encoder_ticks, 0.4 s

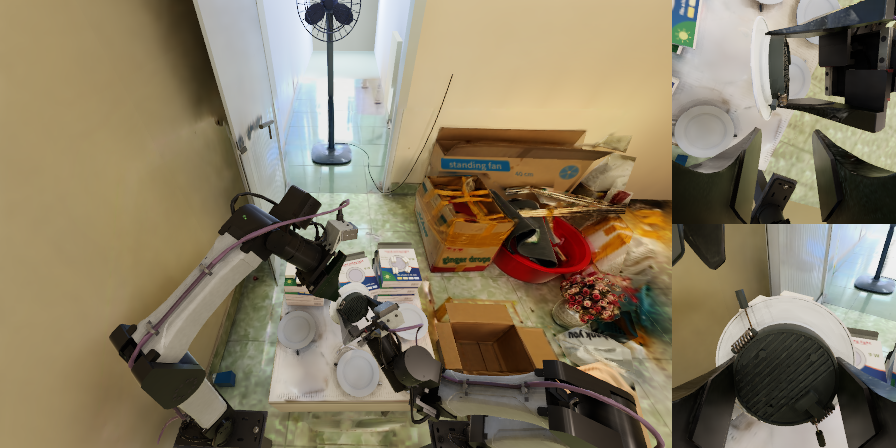R joints 68 77 23 66 36 -6, 230 -7 229, 84 52 16, 53 -85 -2, 75. L joints -36 95 114 -79 31 10, 226 48 314, 5 -66 -75, -82 -46 35, 43. Camera -77 23 837, 69 3 -72, 4 -100 0
2827,2927,2309,2798,2458,1985,75,1642,3132,3340,1151,2396,2159,43

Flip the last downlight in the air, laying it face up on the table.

2825,2915,2306,2801,2453,1985,61,1641,3133,3333,1148,2395,2163,42
